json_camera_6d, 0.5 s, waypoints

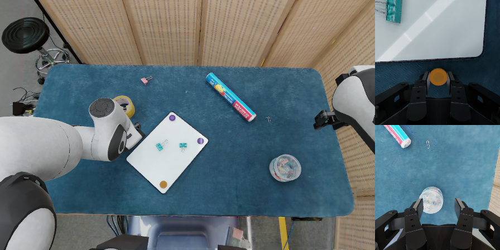R 429 2 615, -1 37 93, 100 -2 1, 50. L -241 67 869, -1 36 93, -69 68 -26, 28. Camera 861, 1 -37 -93
{"right": {"position": [0.429, 0.002, 0.615], "rotation": [-0.024, -0.928, 0.372, 1.000, -0.020, 0.015], "gripper": 0.050}, "left": {"position": [-0.241, 0.067, 0.869], "rotation": [0.726, 0.644, -0.240, -0.687, 0.677, -0.264], "gripper": 0.028}}

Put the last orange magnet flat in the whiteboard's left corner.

{"right": {"position": [0.428, 0.002, 0.615], "rotation": [-0.023, -0.928, 0.373, 1.000, -0.020, 0.012], "gripper": 0.050}, "left": {"position": [-0.231, 0.107, 0.821], "rotation": [0.725, 0.643, -0.247, -0.689, 0.671, -0.274], "gripper": 0.000}}
